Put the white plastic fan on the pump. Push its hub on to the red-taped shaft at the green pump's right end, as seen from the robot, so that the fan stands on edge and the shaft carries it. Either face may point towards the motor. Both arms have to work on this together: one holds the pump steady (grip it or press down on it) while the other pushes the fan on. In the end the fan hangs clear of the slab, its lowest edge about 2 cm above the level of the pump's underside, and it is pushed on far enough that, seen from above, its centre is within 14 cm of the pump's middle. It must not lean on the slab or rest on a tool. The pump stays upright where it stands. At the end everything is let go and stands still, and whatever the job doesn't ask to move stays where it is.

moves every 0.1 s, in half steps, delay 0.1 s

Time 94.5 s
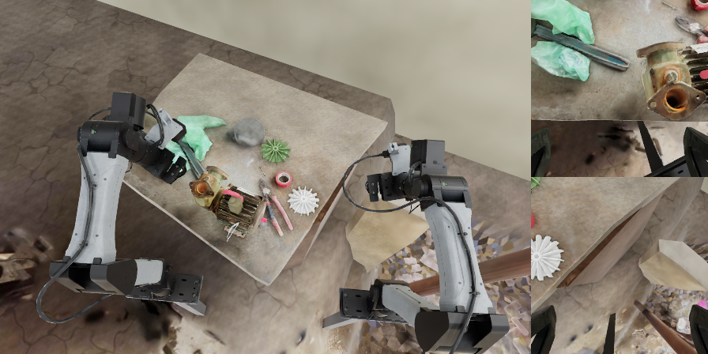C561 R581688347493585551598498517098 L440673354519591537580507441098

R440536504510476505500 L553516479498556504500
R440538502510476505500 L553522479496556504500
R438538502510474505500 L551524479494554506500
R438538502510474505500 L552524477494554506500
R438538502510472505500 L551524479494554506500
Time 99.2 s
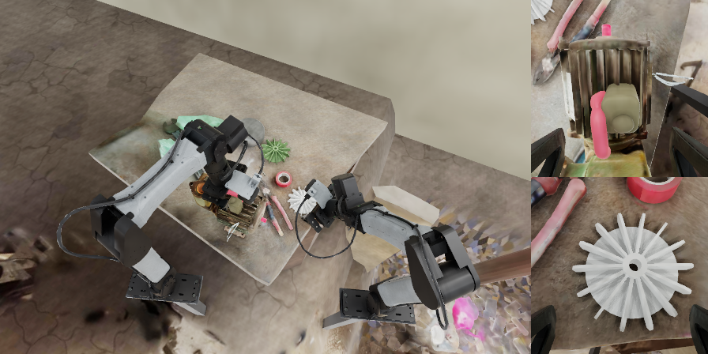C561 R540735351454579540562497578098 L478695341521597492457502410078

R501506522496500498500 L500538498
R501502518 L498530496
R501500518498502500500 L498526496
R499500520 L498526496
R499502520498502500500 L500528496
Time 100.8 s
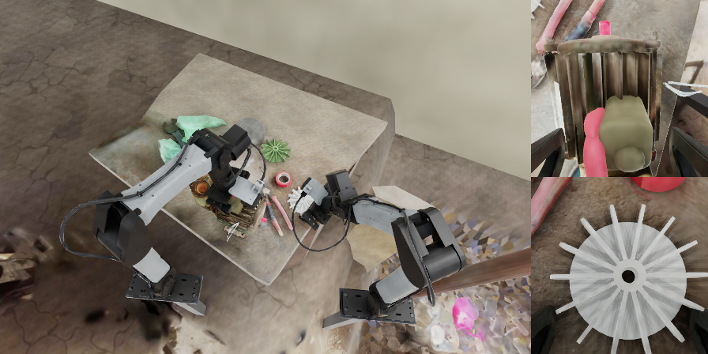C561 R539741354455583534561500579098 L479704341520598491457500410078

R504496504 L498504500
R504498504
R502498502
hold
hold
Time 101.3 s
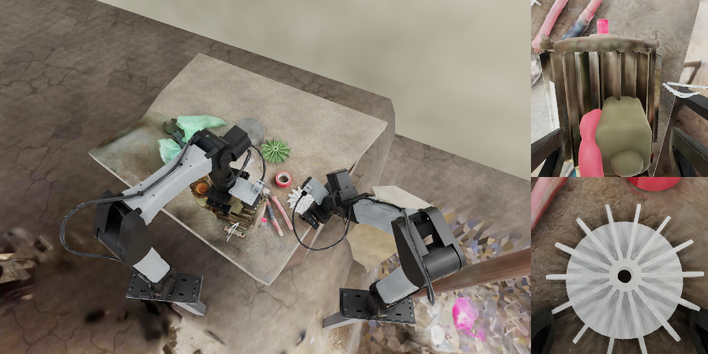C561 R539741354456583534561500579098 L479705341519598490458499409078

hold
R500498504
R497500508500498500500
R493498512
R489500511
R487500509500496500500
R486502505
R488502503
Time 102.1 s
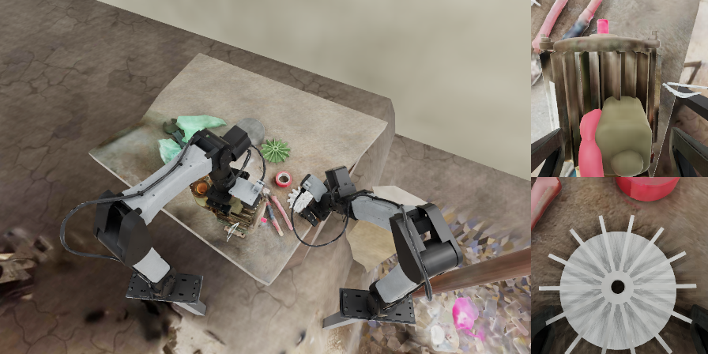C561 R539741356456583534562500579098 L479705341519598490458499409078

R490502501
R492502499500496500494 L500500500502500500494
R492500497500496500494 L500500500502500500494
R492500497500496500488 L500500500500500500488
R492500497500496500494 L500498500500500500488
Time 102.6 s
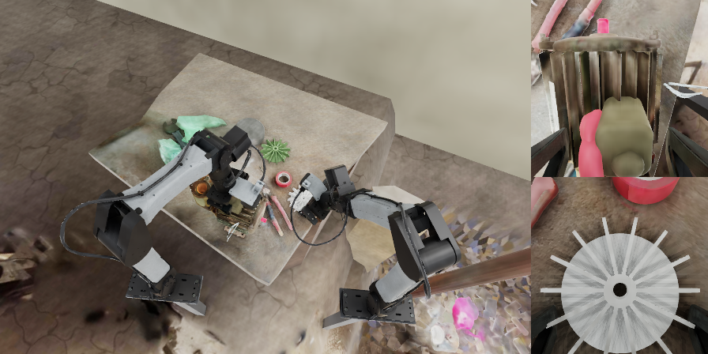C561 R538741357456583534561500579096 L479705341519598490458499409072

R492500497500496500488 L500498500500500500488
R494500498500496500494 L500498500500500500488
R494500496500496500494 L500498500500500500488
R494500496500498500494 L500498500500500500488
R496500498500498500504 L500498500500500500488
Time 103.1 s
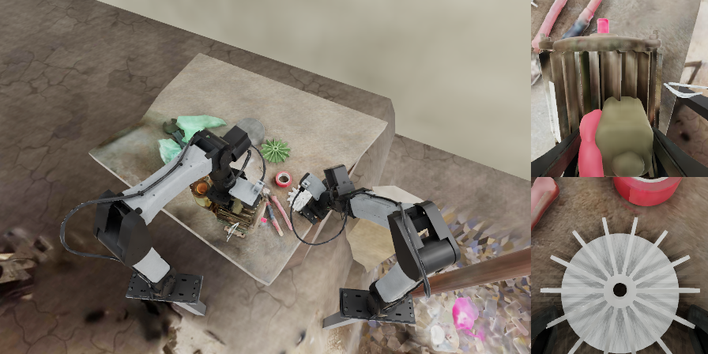C561 R538741357456583534561500579095 L479705341519598490458499409047

L500498500500500500488
L500498500500500500494
L500498500500500500494
L500498500500500500494
L500498500500500500504
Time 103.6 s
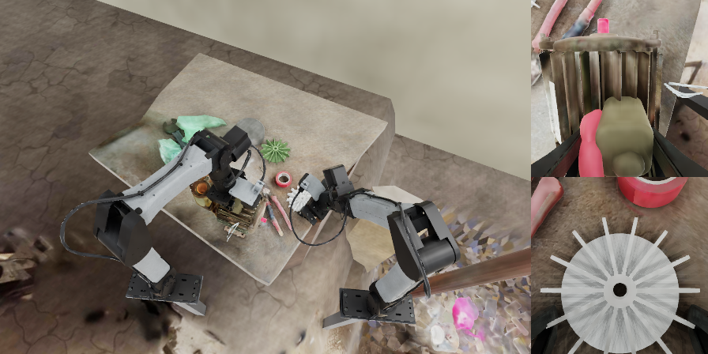C561 R537741357455583533560500580095 L479705341519598490458499409046

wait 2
R500474500508500505500
R502446498516500507500
R498432496511510519500
R496430494500520530500
R495452482486528537500
R494466476477532541500
R490470473475536543500
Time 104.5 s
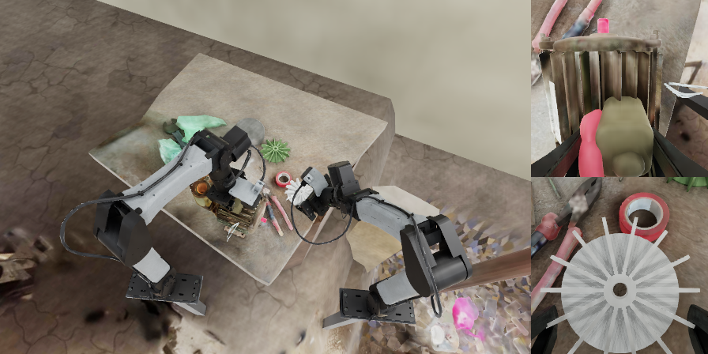C561 R535730358448576539563503578095 L479705341519598490458499409046

R486468475477538545500
R484470471475538545500
R482476467473538544500
R478478463473538544500
R477482456473536544500
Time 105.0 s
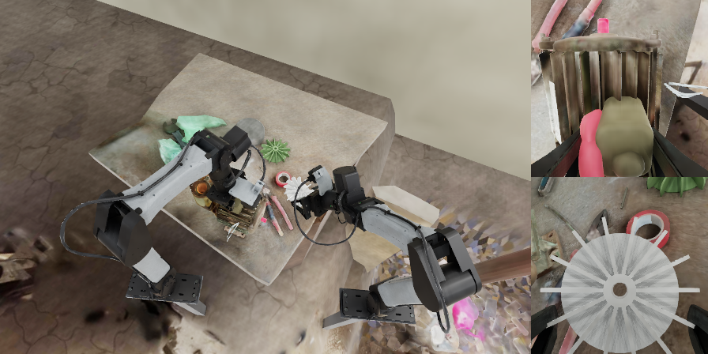C561 R531724355438565544574531560095 L479705341519598490458499409046

R479484455471536544500
R481486455469538544500
R483490455469538544500
R487492457471540544500
R491496457469542542500
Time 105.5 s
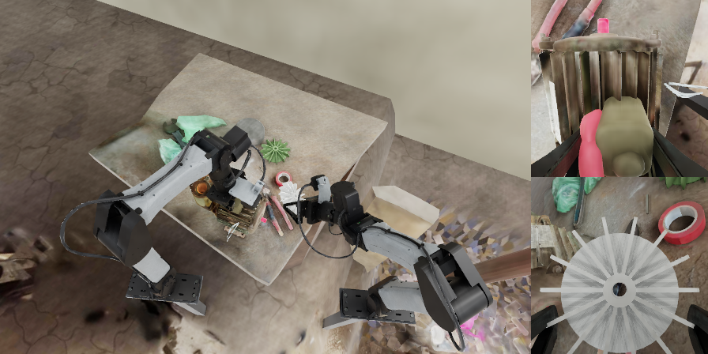C561 R524720346429551548570558542095 L479705341519598490458499409046

R495498460469544540500
R496498464469544540500
R500498466471546540500
R502502468471546542500
R504504470471548542500
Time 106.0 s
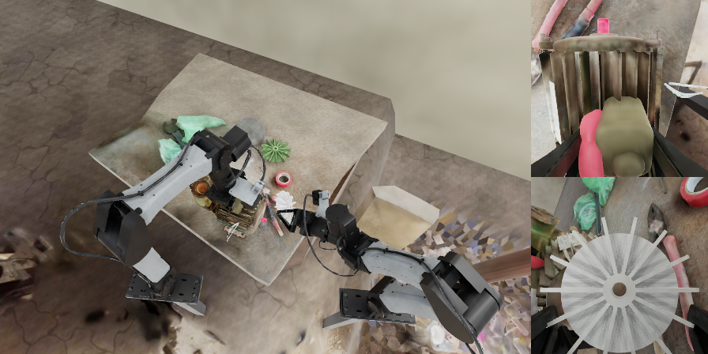C561 R518718338426541553559577522095 L479705341519598490458499409046

R506508474471548540500
R510512477471550540500
R511520483471550540500
R515528485470552538500
R517532489470552536500
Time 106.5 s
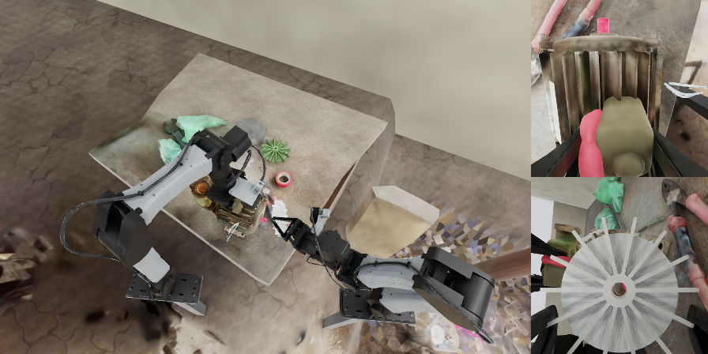C561 R511716328427528562535594500095 L479705341519598490458499409046

R518528493472552538500
R520526501472552538500
R520524505474550538500
R515514511475550543500
R507504516477548543500
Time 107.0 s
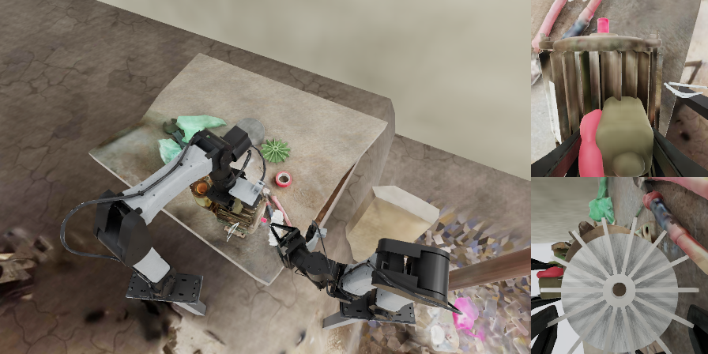C561 R508722324436524573512597478095 L479705341519598490458499409046

R509496519484540535500
R511490521492530528500
R511494519497522518500
R505496518497516510500
R501498516500514506500
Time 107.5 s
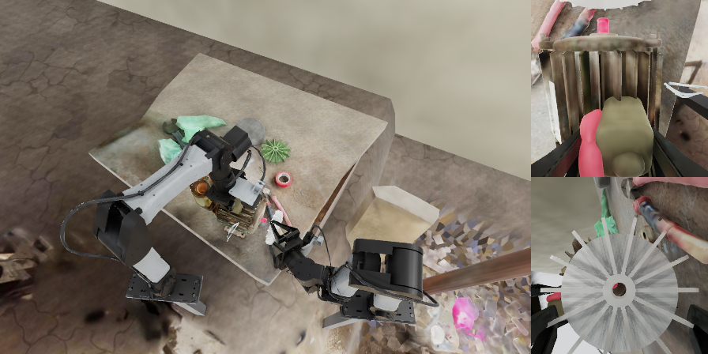C561 R506723326445521580494595471095 L479705341519598490458499409046

R499498516500512506500
R507500514500512504500
R511496511500510504500
R515496511500510504500
R515496511500510504500
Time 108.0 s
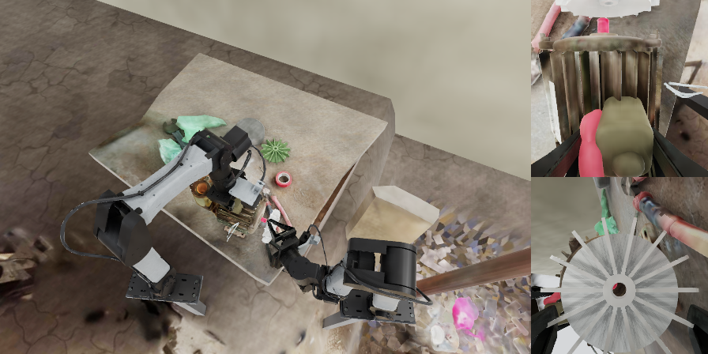C561 R504723327445521581493595470095 L479705341519598490458499409046

R513496509500510504500
R513496509500510504500
R513496509500508502500
R512496507502506502500
R508496503
R506498502
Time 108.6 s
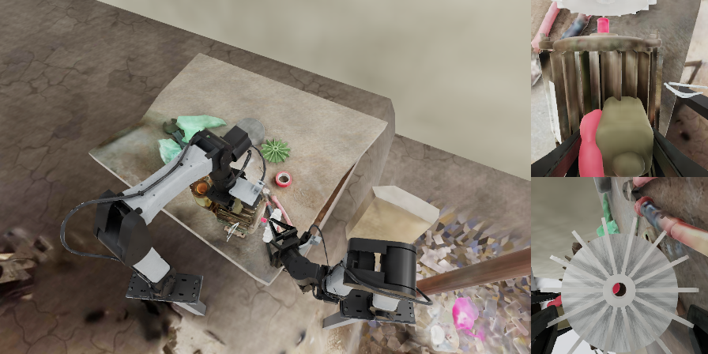C561 R504723327447521582491595470095 L479705341519598490458499409046

hold
hold
hold
R502504498
R502506498
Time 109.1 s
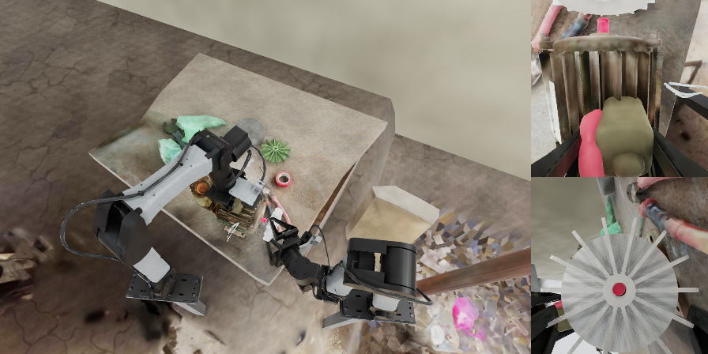C561 R505722328448519583489595471095 L479705341519598490458499409046

R502506498
R502506498
R500504498
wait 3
R492500501
R486498505500500500500
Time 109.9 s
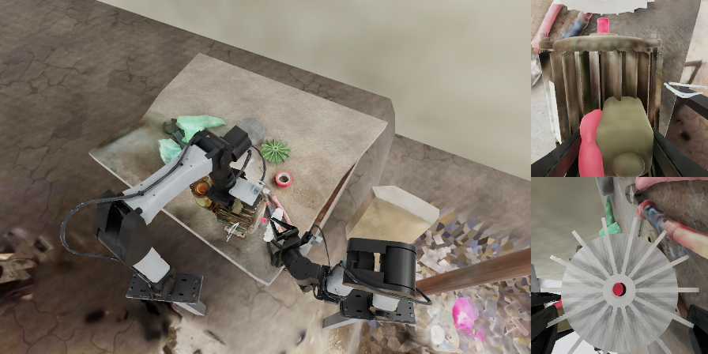C561 R505722328448520583489595471095 L479705341519598490458499409046

R481496509
R477492511500502504500
R473490512500502506500
R473490512502502506500
R477490511502502506500
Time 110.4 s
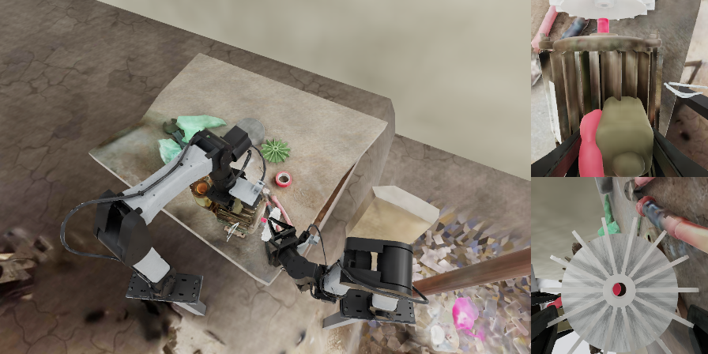C561 R503723328448520583490595471095 L479705341519598490458499409046

R483488509500502506500
R486484507502502506500
R488482507501502508500
R488484507501502508500
R488484507502502506500
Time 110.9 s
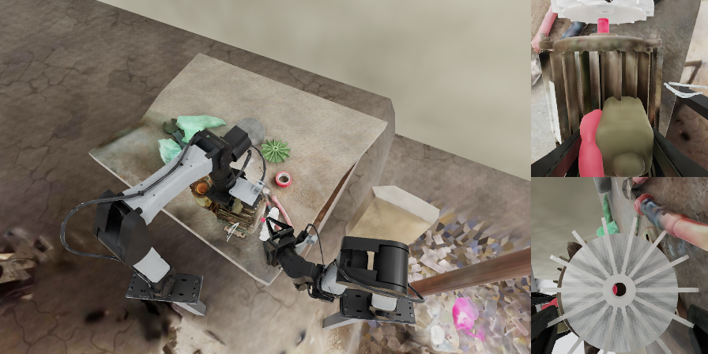C561 R502723329448520583490595471095 L479705341519598490458499409046

R492488505
R496492504
R496492504
R496494504
R496492504
R496494502
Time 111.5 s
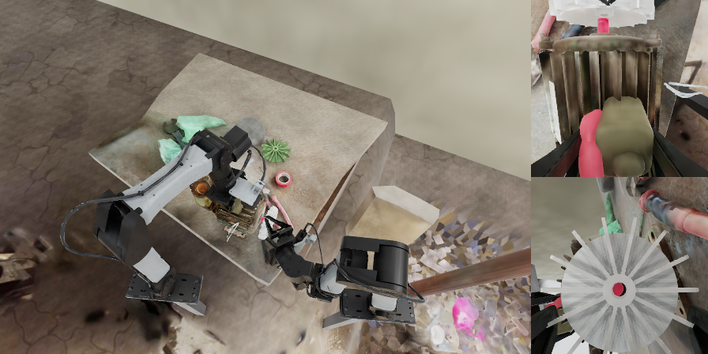C561 R501722329449519584489595472095 L479705341519598490458499409046

R496494502
R494490504500500504500
R492488505
R492488503500500506500
R492486501500498506500
R492486501499498508500
R492486501499498508500
R492486501500498506500
R492486501500498506500
R492486501500498506500
R492486501499498508500
R490482501501498508500
R488480501501498510500
R488480503501498510500
R488480501501498510500
R488480501501498508500
R488480503501498508500
R488480503501498510500
R488480501501498510500
R488480501501498510500
R488480503501498508500
R484476503501498508500
R480472505501498510500
R476472506501498510500
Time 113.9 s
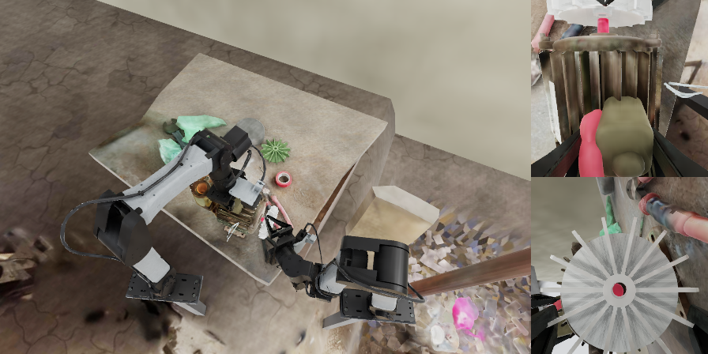C561 R502722330450519584489595472095 L479705341519598490458499409046

R469472510501498510500
R500500500500500500500
hold
hold
hold
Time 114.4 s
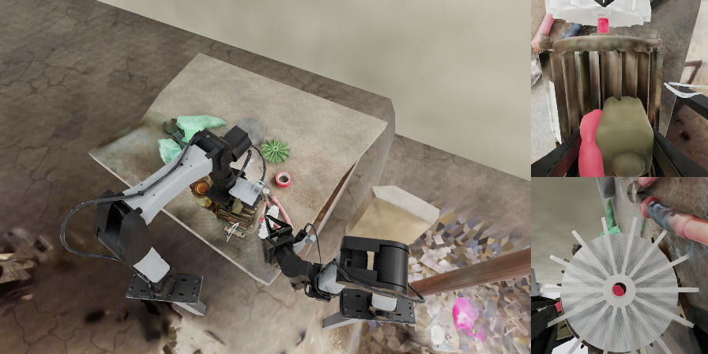C561 R502722330452520585490596472095 L479705341519598490458499409046

R500500498
R504500498
R504496496
R502492496
R502492496
R502490496
R502490496
R502492496
R500492496
R502492496
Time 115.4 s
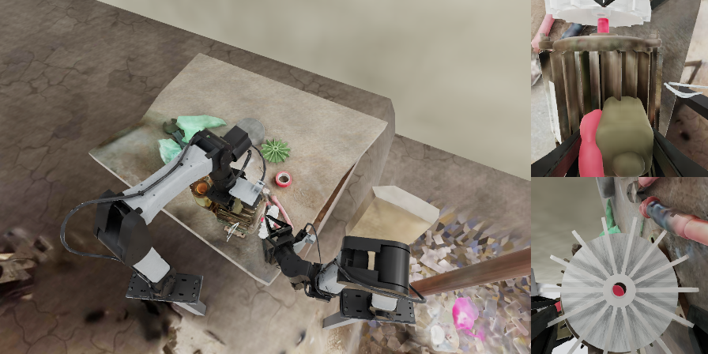C561 R502722330452520585490596472095 L479705341519598490458499409046

R502492496
R502494496
R502500496
R502502496
R502504496
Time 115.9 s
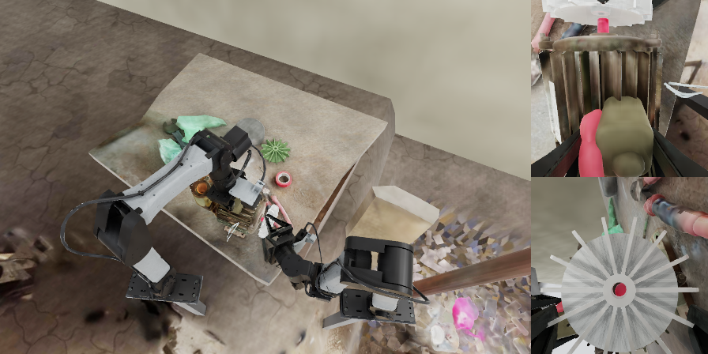C561 R502721330451519585489595472095 L479705341519598490458499409046

R502504496
R502504496
R502504496
R502504498
R502504498
R504504500
R504504500
R504504500
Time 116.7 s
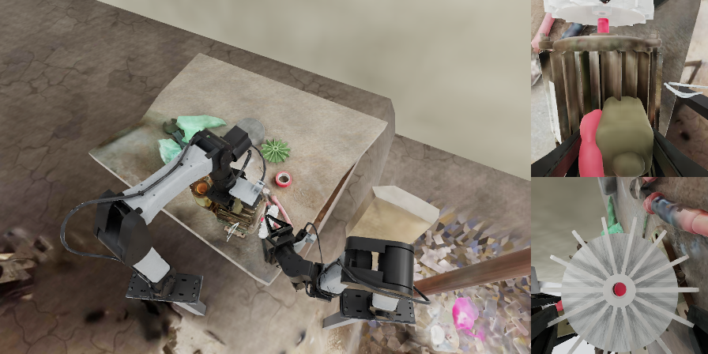C561 R502721330450519585489595472095 L479705341519598490458499409046

R502502500
hold
R498500504
R496498506
R490498507
R483498509
R479498509
R475498512
R473500512
R473500512
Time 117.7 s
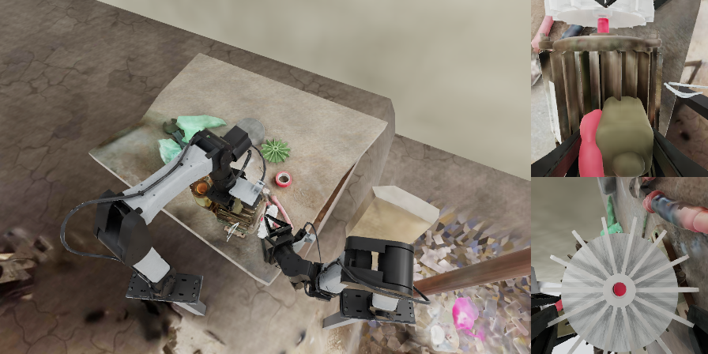C561 R501721330450520585489595472095 L479705341519598490458499409046

R473500514
R471502516
R473502514
R473502514
R471502514
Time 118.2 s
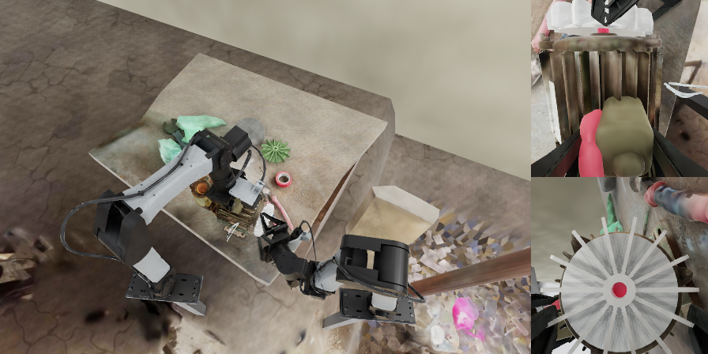C561 R498721331450519585489595472095 L479705341519598490458499409046

R473502512
R477502511
R483502509
R483502509
R483502509
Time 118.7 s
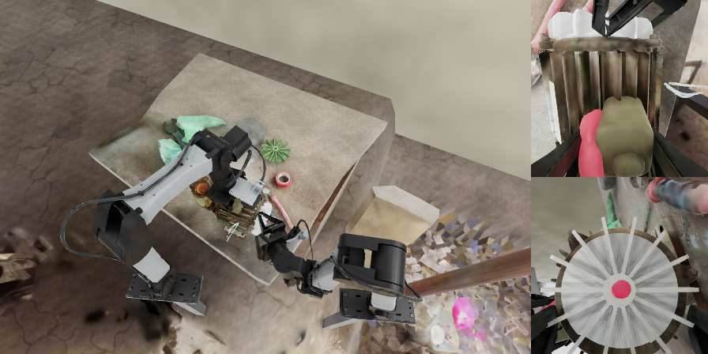C561 R496721332451519585489595472095 L479705341519598490458499409046

R483502509
R486502507
R500500500
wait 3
R500500500500500500514
hold
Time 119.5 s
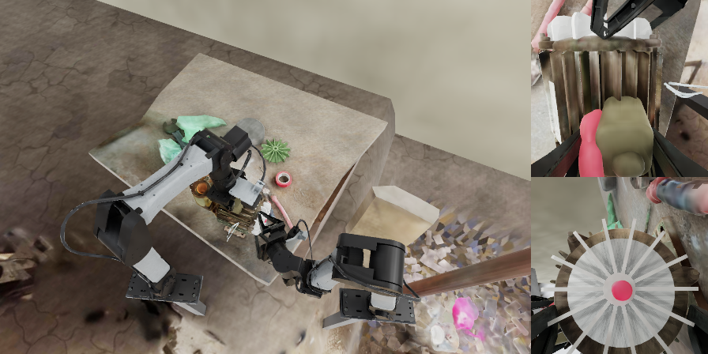C561 R496721333451519585489595472095 L479705341519598490458499409046

hold
hold
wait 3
R502500500
R500498494 L500500500500500498532
R499494488500496500500 L500498500500500498532
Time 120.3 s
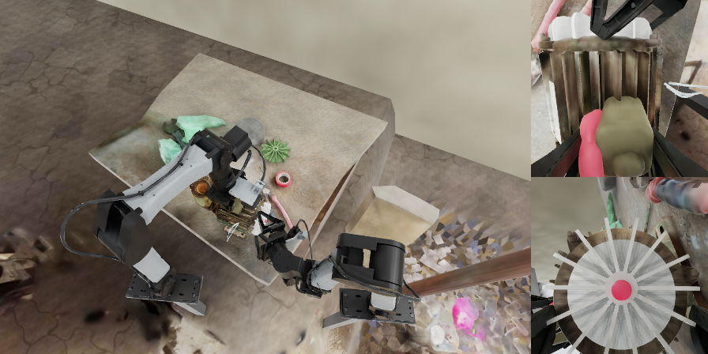C561 R496721333451519585489595472098 L480704341520597490458500409052

R495490478500494502500 L492510495500500504518
R496488470500492502500 L486518497499500508500
R503484460500488504500 L482504499506498506500
R509482450500486502500 L480488501510496503500
R521482453500488502500 L480470505516496497500
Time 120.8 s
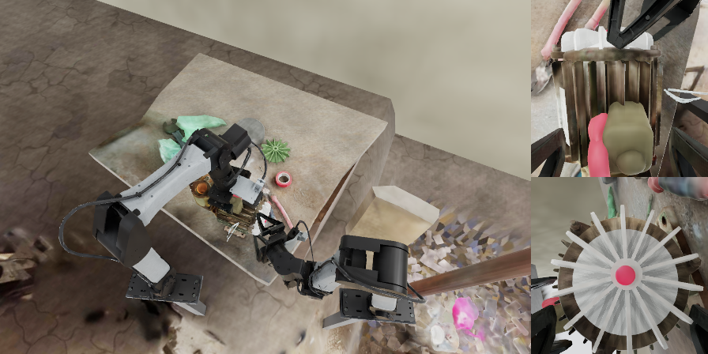C561 R495720331449519584488595472098 L481703341523597490457501409077

R523480459502490504500 L480464507516496495500
R524486465502492502500 L479468509514494495500
R520490471500494500500 L483478511512494497500
R522482471502494504500 L483468513514494495500
R528476468502492506500 L483458515518492493500
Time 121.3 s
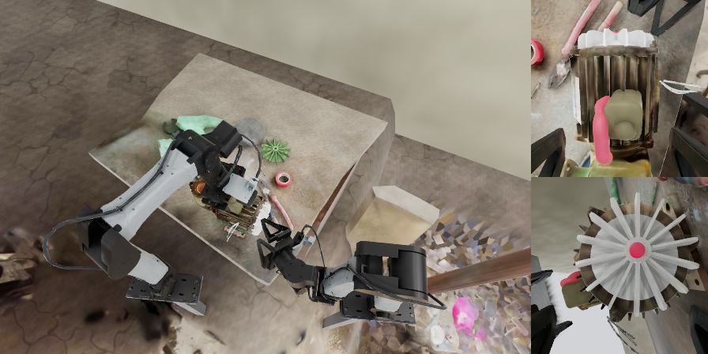C561 R499715324443516581486595472098 L479695341530596500459513409077

R526486474500494504500 L485466515516494495500
R515492481 L489480515510496499500
R509504487 L491494515506496502500
R509510487 L491502513504496504500
R509510487 L493502514504496504500
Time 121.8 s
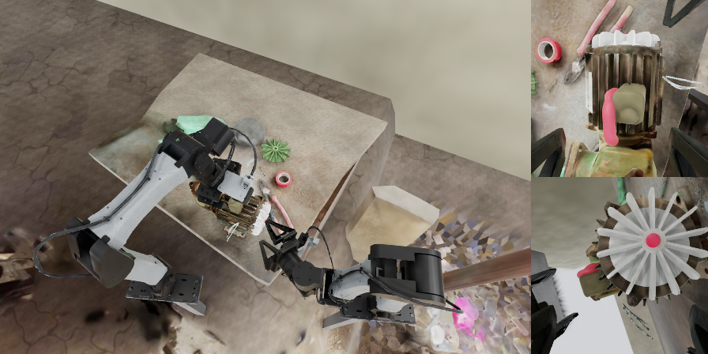C561 R501712322441513580483594472098 L478690341534594506462520410077

R509510487 L493502512502496504500
R506506492 L493502512
R504502496 L495502508
L498506504
L500506502
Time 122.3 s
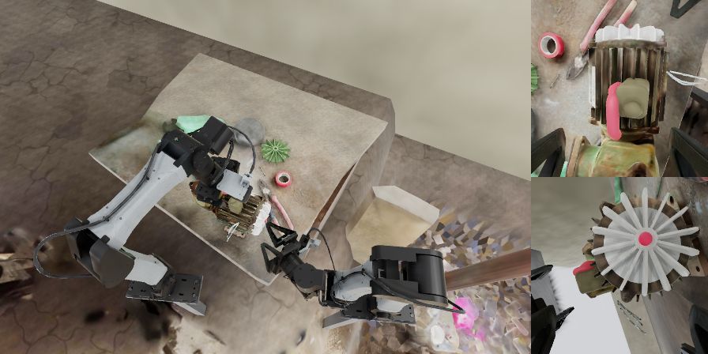C561 R501713320440514579485595471098 L477689343533594508463521410077

L500504502
L502504502
hold
hold
hold
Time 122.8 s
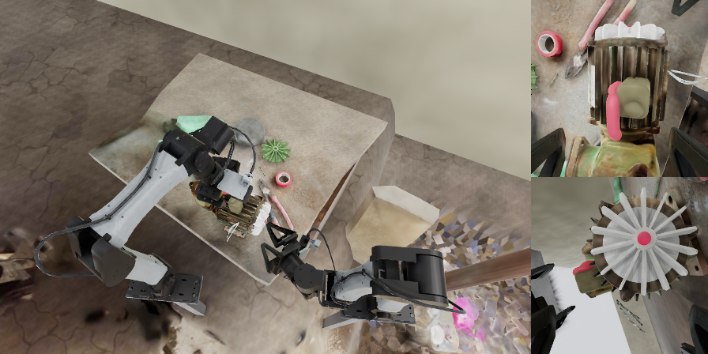C561 R502713320440514579485595471098 L477690343532594508463520409077

hold
hold
hold
hold
hold
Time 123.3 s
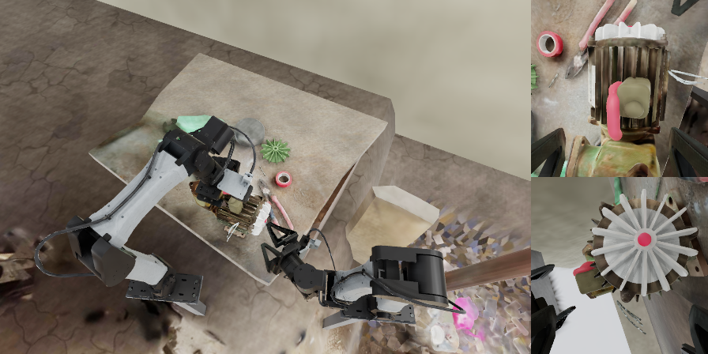C561 R502713320440514579485595471098 L477690343532594508463520409077

hold
hold
hold
hold
hold
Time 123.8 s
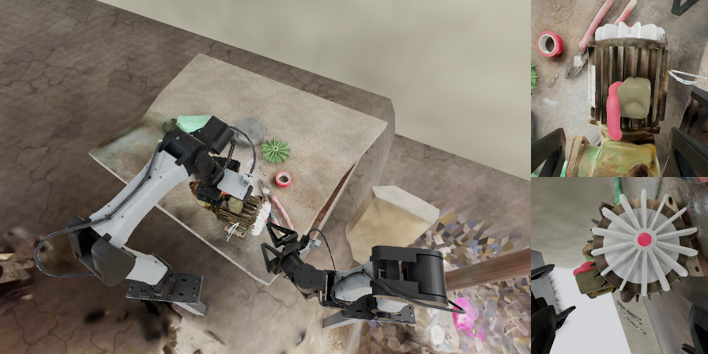C561 R502713320440514579485595471098 L477690343532594508463520409077

hold
hold
hold
hold
hold
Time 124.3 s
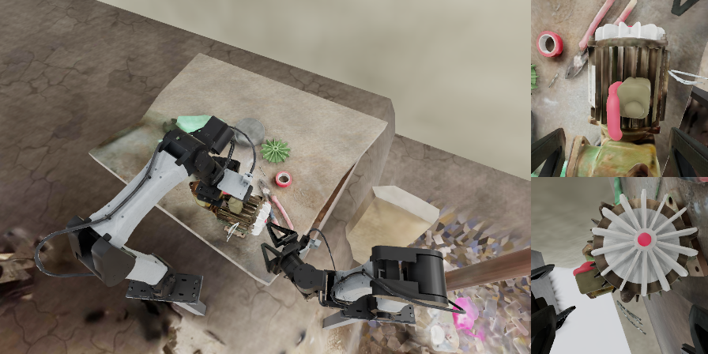C561 R502713320440514579485595471098 L477690343532594508463520409077

done
